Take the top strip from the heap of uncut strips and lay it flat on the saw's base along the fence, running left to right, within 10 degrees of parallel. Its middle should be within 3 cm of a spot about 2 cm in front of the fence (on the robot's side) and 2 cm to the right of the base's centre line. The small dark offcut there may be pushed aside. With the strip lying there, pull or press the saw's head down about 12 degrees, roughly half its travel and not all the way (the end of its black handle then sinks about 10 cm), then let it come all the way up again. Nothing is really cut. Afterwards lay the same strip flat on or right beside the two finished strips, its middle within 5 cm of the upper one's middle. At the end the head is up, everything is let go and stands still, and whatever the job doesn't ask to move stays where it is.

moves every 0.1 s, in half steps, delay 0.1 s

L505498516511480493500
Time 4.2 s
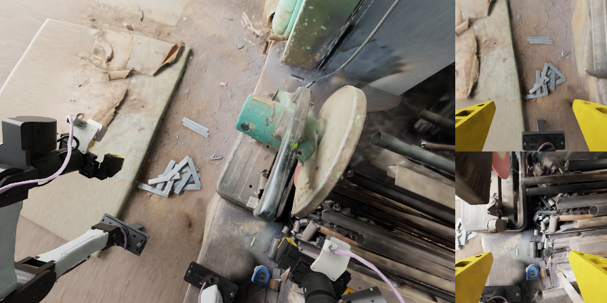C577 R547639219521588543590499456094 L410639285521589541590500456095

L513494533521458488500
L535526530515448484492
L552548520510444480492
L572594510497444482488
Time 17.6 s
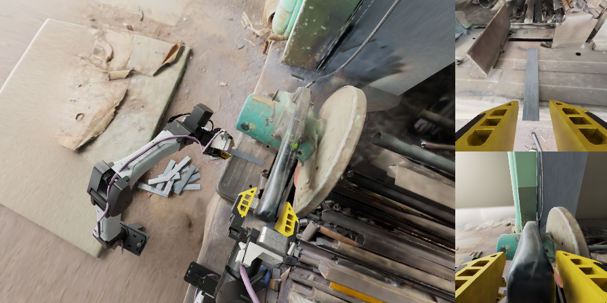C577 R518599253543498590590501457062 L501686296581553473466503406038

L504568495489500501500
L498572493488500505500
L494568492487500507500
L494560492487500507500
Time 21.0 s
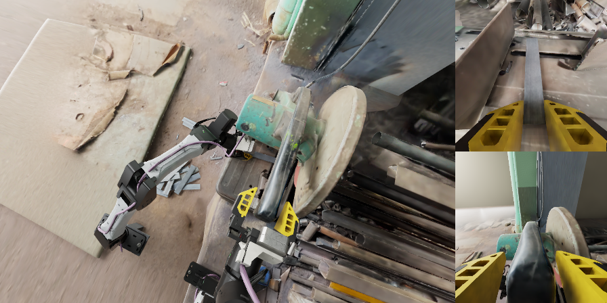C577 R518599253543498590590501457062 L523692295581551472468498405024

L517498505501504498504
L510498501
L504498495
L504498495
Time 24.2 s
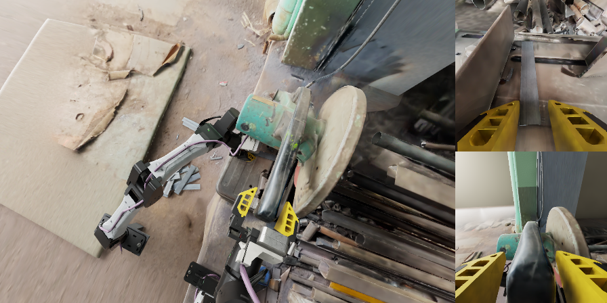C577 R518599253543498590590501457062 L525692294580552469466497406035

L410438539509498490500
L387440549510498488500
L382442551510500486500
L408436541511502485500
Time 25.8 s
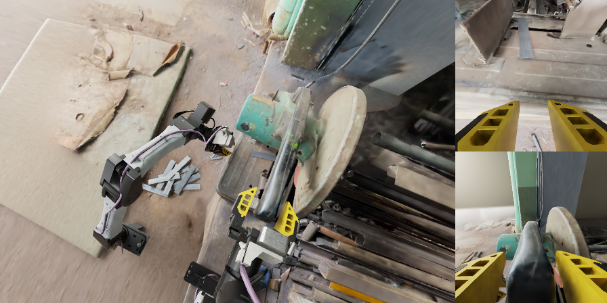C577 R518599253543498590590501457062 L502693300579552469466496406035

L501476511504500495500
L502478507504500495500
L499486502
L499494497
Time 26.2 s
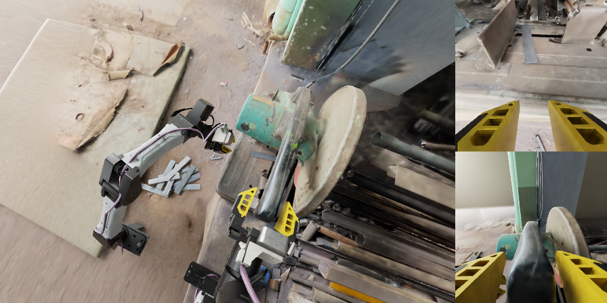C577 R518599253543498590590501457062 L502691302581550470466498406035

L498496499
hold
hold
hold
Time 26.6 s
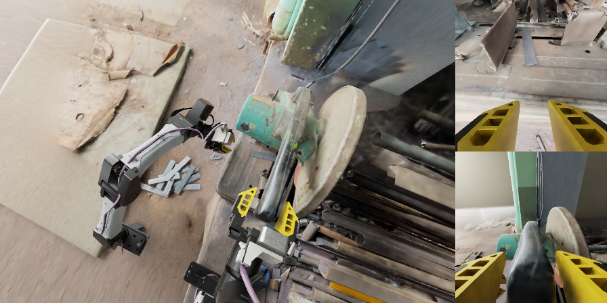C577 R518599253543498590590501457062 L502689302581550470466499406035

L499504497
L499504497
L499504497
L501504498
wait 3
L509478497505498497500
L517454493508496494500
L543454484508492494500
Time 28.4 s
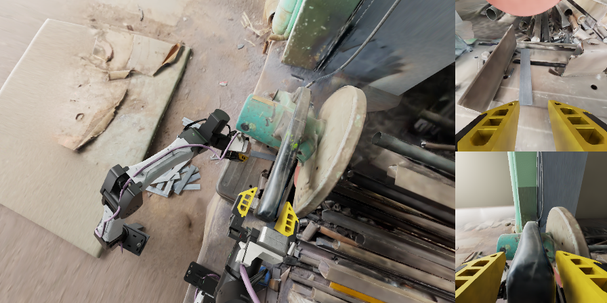C577 R518599253543498590590501457062 L517684293585548476473501404035

L508550513498492508500
L507550511498494508500
L507552511497494510500
L504546508497496510500
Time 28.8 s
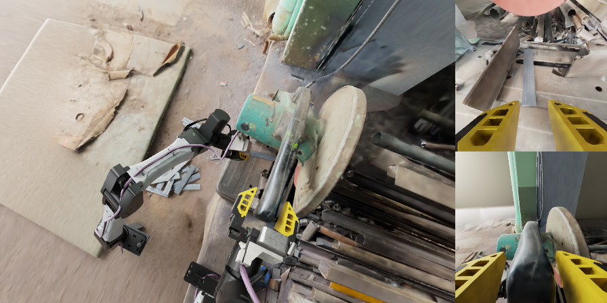C577 R518599253543498590590501457062 L518685294585548478475500403035

L505528506498496506500
L503500503
L504484501
L504484501
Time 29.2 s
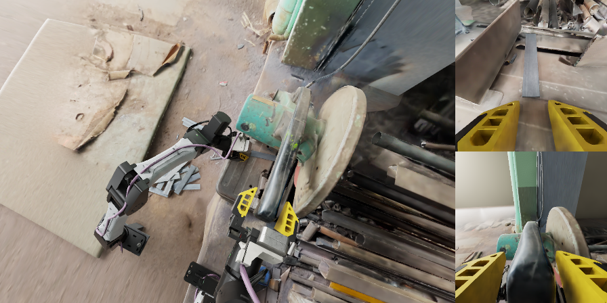C577 R518599253543498590590501457062 L518692295583552479477497403035

L504484501
L504484501
L502486501
L502488501
L500490500
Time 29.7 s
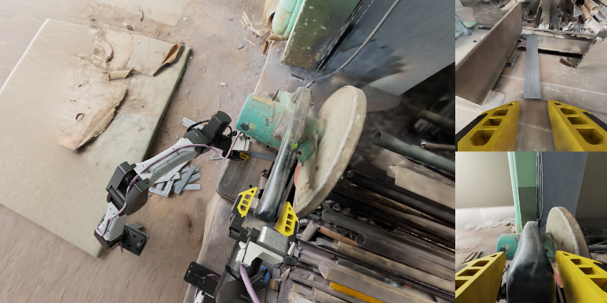C577 R518599253543498590590501457062 L518691296583551480478498403035

L501490498
L500490500
L507488498
L511488497
L525490493
L535498490500502500500
L533512487
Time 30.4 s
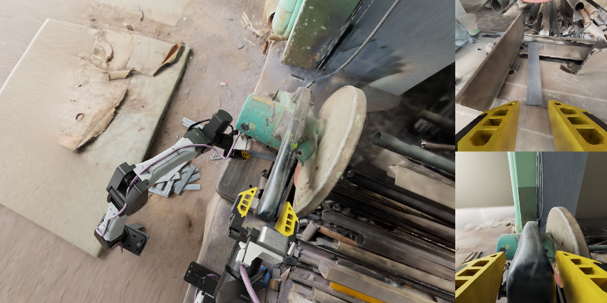C577 R518599253543498590590501457062 L520687296585549480477501403035

L524534489496500507500
L514548494495500509500
L506552500496498507500
L502560501493498508500
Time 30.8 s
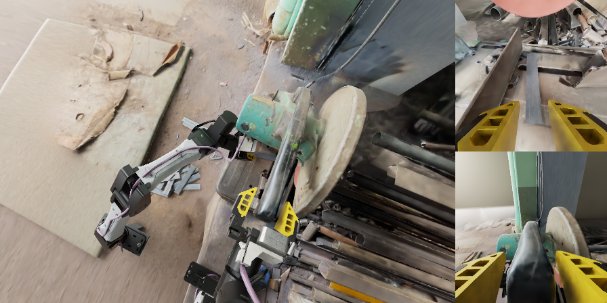C577 R518599253543498590590501457062 L525685294585548480476502403035

L502566501493498508500
L500572500493498508500
L501574498493500508500
L499566497495500509500
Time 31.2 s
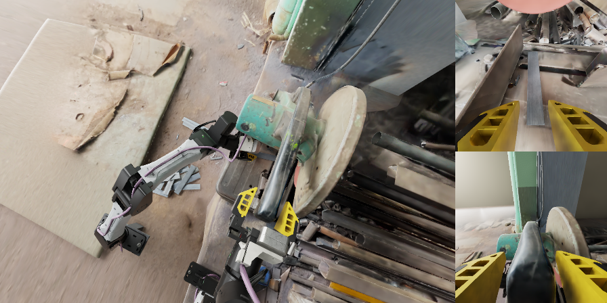C577 R518599253543498590590501457062 L525687295585548480476502403035

L497562495493500508500
L495558494493500508500
L495556494495500509500
L495558494493500508500
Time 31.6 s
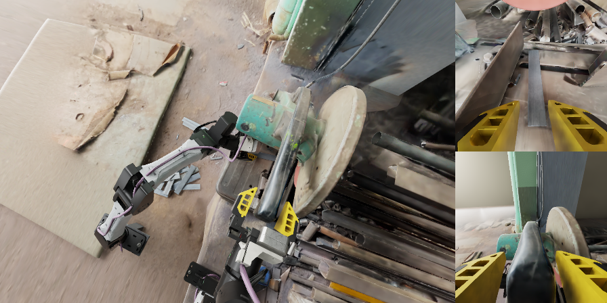C577 R518599253543498590590501457062 L526688295585548480476503403035

L495558494493500508500
L495554494493500508500
L495540494496500507481
L495520494498500506481
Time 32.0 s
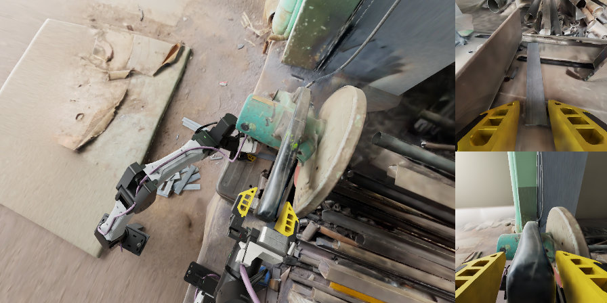C577 R518599253543498590590501457062 L526692295585549479476501403030

L495520496498498506490
L494520498498498506493
L494520498496498505493
L493520496496498507493
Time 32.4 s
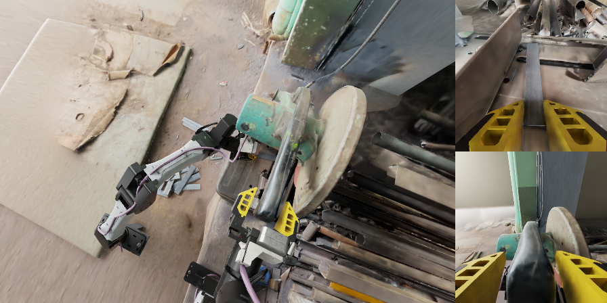C577 R518599253543498590590501457062 L526692295585548479476501403024

L492512498496498507490
L492504498496498507490
L493504496496498507490
L492504498496498507490
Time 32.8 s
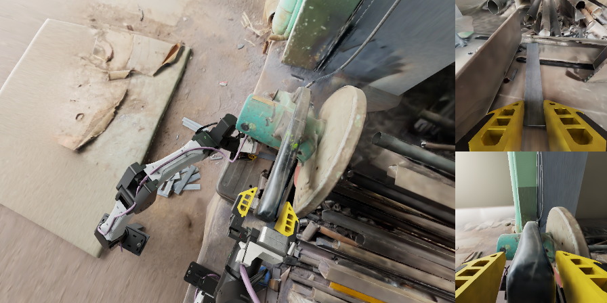C577 R518599253543498590590501457062 L526692295585548479476501403024

L492504498496498507490
L494504498498498506490
L494504498498498506490
L494504498498498506490
L494504498498498506490
L494504498498498506490
L494504498498498506490
L494502498
L494502498
L494504498
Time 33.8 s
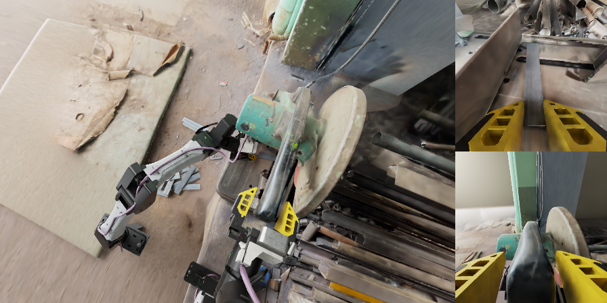C577 R518599253543498590590501457062 L526692294585549480476501403024

L494504498
L494494498497500503505
L496484499
L498486499497512501500
L501486503498524499500
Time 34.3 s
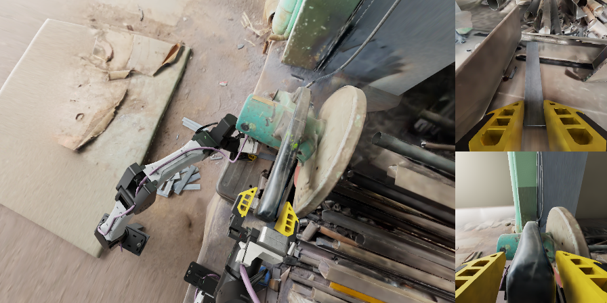C577 R518599253543498590590501457062 L525692294583551479477499403024

L510492509502524494500
L513500512502522488500
L510500507502516486500
L513498506500512485500
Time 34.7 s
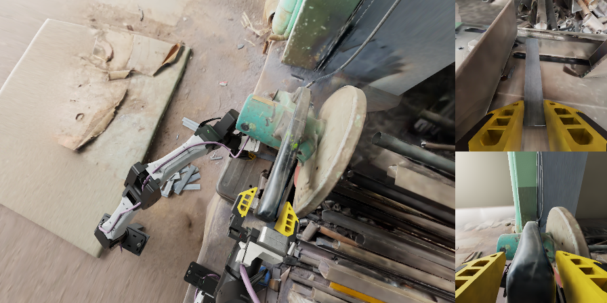C577 R518599253543498590590501457062 L525692295579555473470497405024

L513500506500508485500
L514498509501506484500
L514498509501506484500
L514498509501506484500
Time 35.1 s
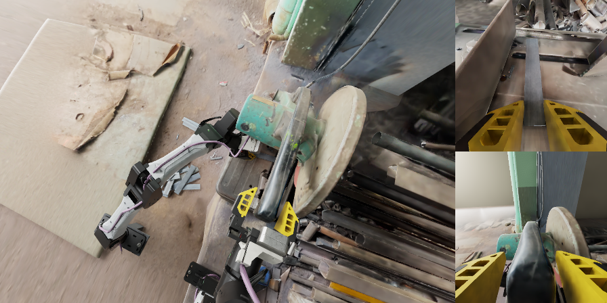C577 R518599253543498590590501457062 L525692295578555472469497405024

L513498506502506486500
L513498506504504489500
L513500506505502491500
L510500507506500495500
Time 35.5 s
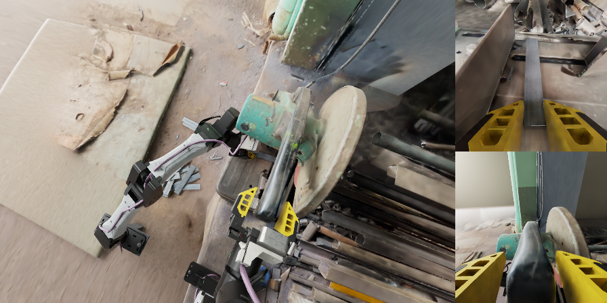C577 R518599253543498590590501457062 L525692295580551469466496406024

L506500506
L505500506
L503498505
L502498507
L500498506
L500498506
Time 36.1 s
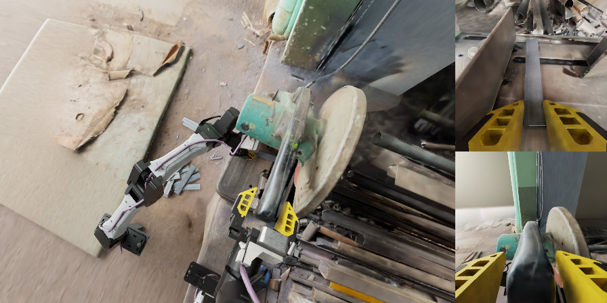C577 R518599253543498590590501457062 L526692295581550469465498406024

L501498504
hold
hold
L501498504
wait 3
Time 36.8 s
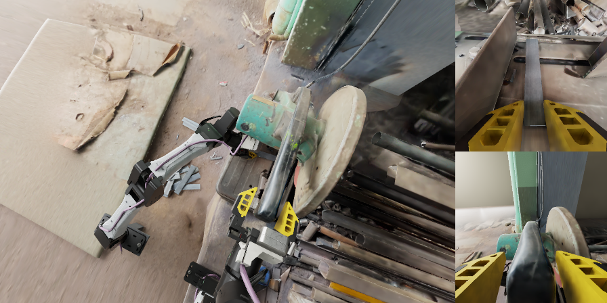C577 R518599253543498590590501457062 L526692296581550470466498406024

hold
hold
L500504500500500500509
L500508500
L501510498
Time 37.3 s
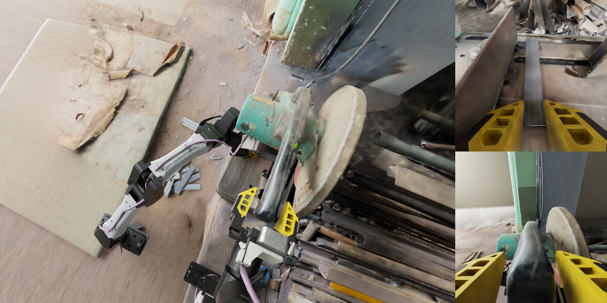C577 R518599253543498590590501457062 L526692296581550470466499406024

L499514497
L499490497501500496500
L499468497504500495500
L497466497504500495514
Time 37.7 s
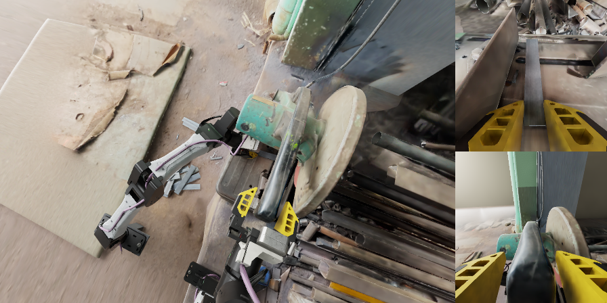C577 R518599253543498590590501457062 L527692296582550471466500406024

L497464497503500497510
L495450494
L498438499
L496434501
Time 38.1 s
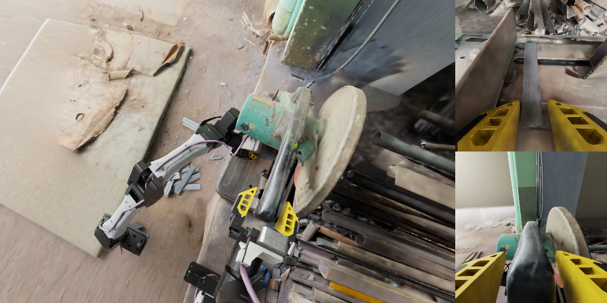C577 R518599253543498590590501457062 L527692296581550470466500406035

L494430500502502494500
L482430505503502490500
L474430509502504488500
L443430516502504486500
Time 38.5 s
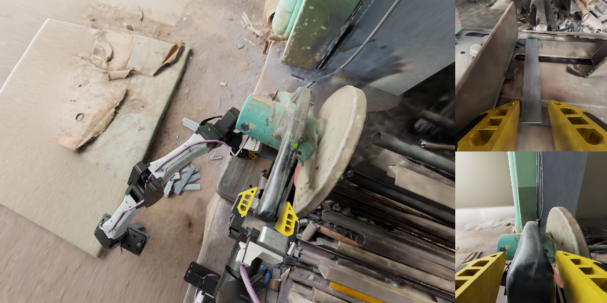C577 R518599253543498590590501457062 L526692296580554472468499405035

L409432524502504486500
L381436526502504488500
L377438527502504486500
L406430513502506486500
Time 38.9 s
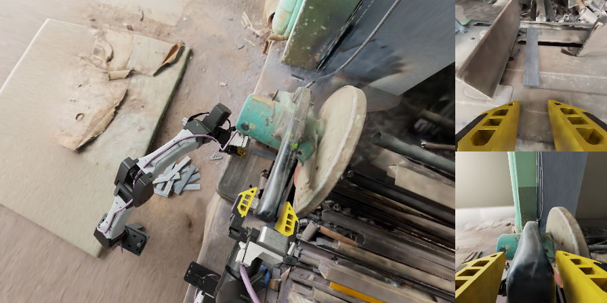C577 R518599253543498590590501457062 L513692301580554474469499405035

L434422496502508486500
L469448486500510487500
L489466480498512487500
L502454482499512483500
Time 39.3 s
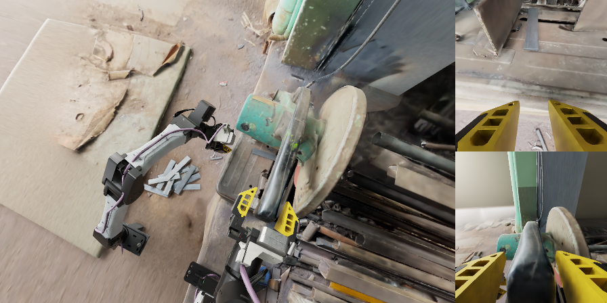C577 R518599253543498590590501457062 L502696303578557474470496405035

L505446485500510481500
L507446485500508481500
L507446485500508481500
L506444487500508481500
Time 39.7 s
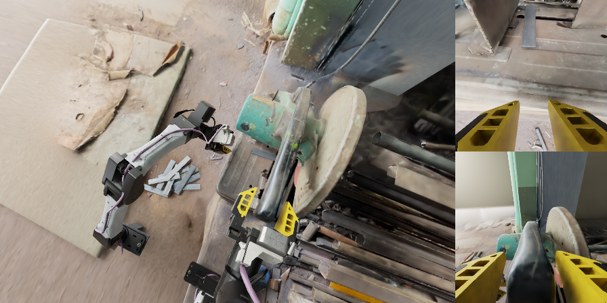C577 R518599253543498590590501457062 L501697303577557473469496405035

L509440490500508481500
L509440490500508481500
L507442492502506482500
L506446494503506484500
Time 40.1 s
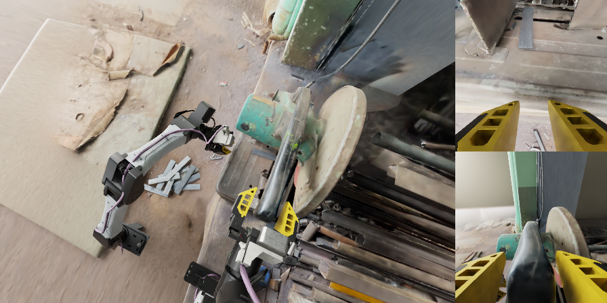C577 R518599253543498590590501457062 L501696302578555471468495405035

L505454497504504489500
L502474501502502494500
L499494502
L499502504
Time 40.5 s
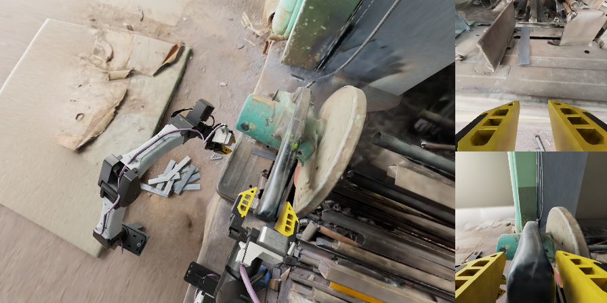C577 R518599253543498590590501457062 L502689301581550470465499406035

L499504504
L499504504
L499504504
L499506502
L499508502
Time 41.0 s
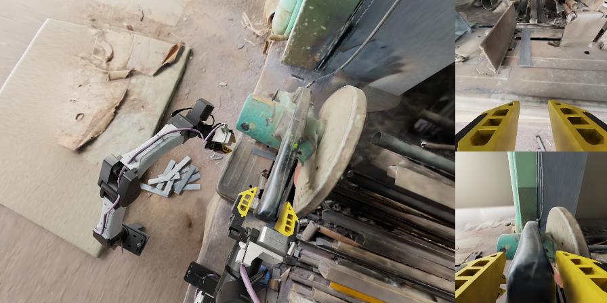C577 R518599253543498590590501457062 L502689301581550470466500406035

L498510499
L498510499
L500510500
R500500500500500500460 L500510500
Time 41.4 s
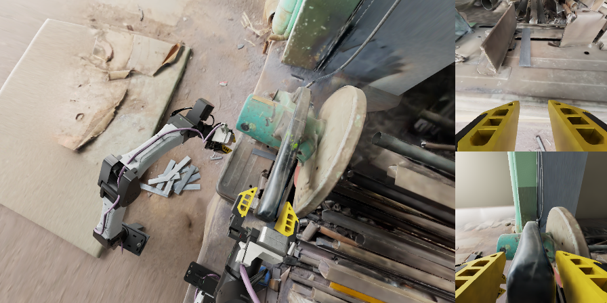C577 R518599253543498590590501457062 L502689301581550470466499406035

R500500500500500500460 L500508500
R500500500500500500460 L500508500
R500500500500500500468 L500508500
R500500500500500500468 L500508500
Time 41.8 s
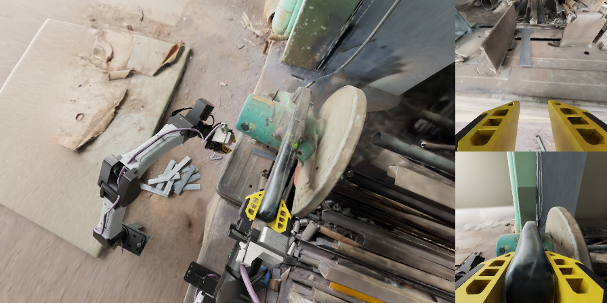C577 R519599253543498590590501457033 L502689301581550470466499406035

R500500500500500500468 L500508500
R495512488503500499490 L500508500
R489524476505500497490 L500506500
R481546461510500495490 L500506500
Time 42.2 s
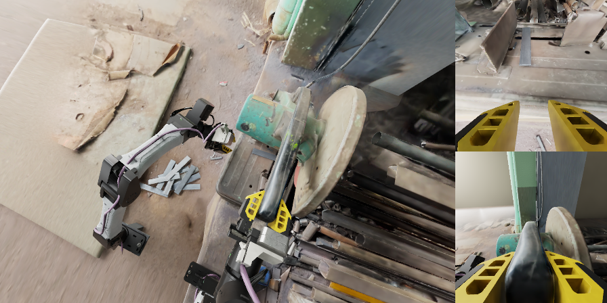C577 R518599252543496590590501457033 L502689301581551470466499406035

R472566443510500495490 L500506500
R469580438510500495490 L500506500
R470578441510500495490 L500506500
R477560453 L500506500
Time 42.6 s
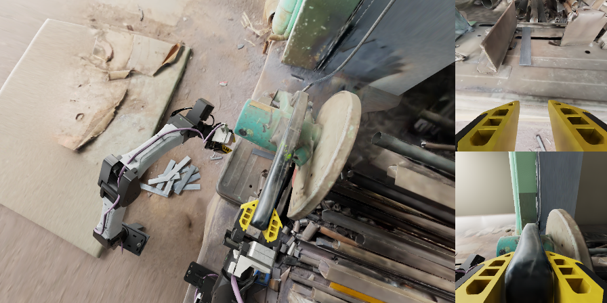C577 R516607247543486589590501457033 L502689301581551470466499406035

R480552458503500497490
R482546463503500497490
R483548461503500497490
R484544464503500497490
